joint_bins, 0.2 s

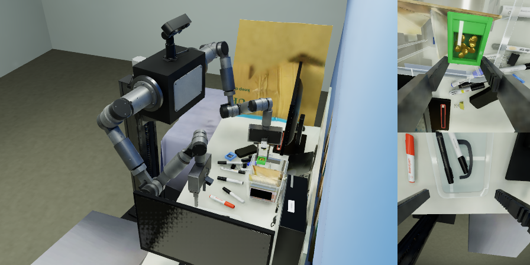R joints 133 -86 -108 -104 25 142 18, 381 -237 179, 1 0 -100, 21 -98 0, 91. L joints -110 -103 127 -101 -2 124 30, 468 214 127, 0 0 -100, -94 -35 0, 43. Torso joints 666. Base. Camera 981 -1209 1285, -44 70 -56, 85 53 0

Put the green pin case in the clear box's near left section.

128 128 128 128 128 128 128 255 131 129 129 132 129 121 128 0 128 128 128 128
